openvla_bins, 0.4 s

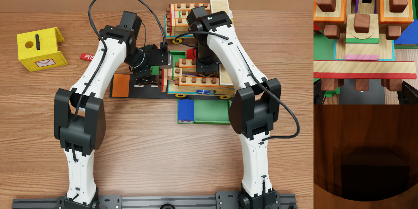R 170 -119 905, 15 34 93, -3 94 -34, 41. L 6 -106 867, 60 28 75, -4 94 -33, 77. Camera 908, 1 -34 -94

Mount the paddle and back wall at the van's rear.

125 126 128 130 128 128 98 128 128 128 128 128 128 172
